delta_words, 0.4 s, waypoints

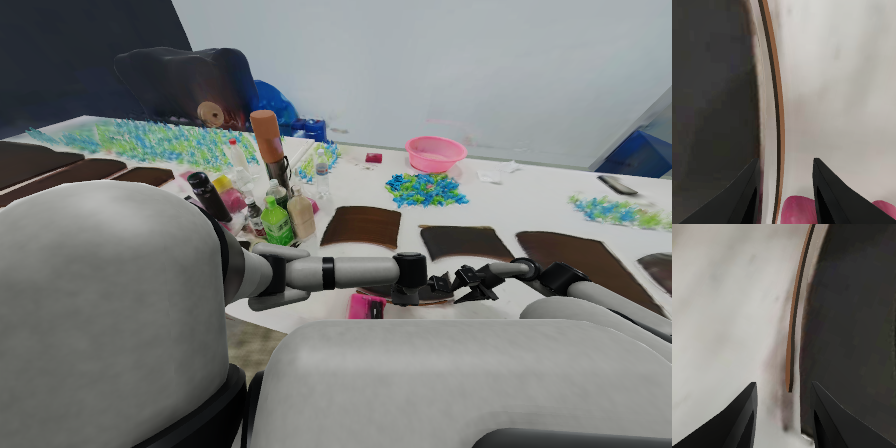R 354 585 260, -56 82 -13, -22 1 97, 30. L 196 585 252, 19 98 -2, -13 0 -99, 30. Base. Camera 632, -1 72 70, 100 1 0

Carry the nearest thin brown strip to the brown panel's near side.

R down 1 cw 1 open 1 L left 1 down 2 tipaway 0 close 10 B500500500
